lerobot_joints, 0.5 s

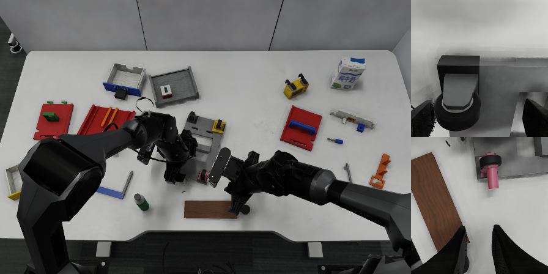R joints 50 92 -49 5 30 -25, 215 -41 89, 18 33 -93, 93 -36 5, 21. L joints -32 114 -65 -20 41 -88, 285 73 18, -6 -24 -97, 97 -26 0, 75. Camera -14 16 840, 43 1 -90, 2 -100 0
{"right_j1.pos": 49.7, "right_j2.pos": 92.0, "right_j3.pos": -49.0, "right_j4.pos": 4.7, "right_j5.pos": 29.9, "right_j6.pos": -25.3, "right_grip.pos": 22, "left_j1.pos": -32.0, "left_j2.pos": 114.2, "left_j3.pos": -65.4, "left_j4.pos": -19.7, "left_j5.pos": 41.4, "left_j6.pos": -88.1, "left_grip.pos": 75}

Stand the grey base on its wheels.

{"right_j1.pos": 49.7, "right_j2.pos": 92.0, "right_j3.pos": -49.0, "right_j4.pos": 4.7, "right_j5.pos": 29.9, "right_j6.pos": -25.3, "right_grip.pos": 22, "left_j1.pos": -32.1, "left_j2.pos": 114.3, "left_j3.pos": -65.4, "left_j4.pos": -20.5, "left_j5.pos": 41.3, "left_j6.pos": -87.4, "left_grip.pos": 71}
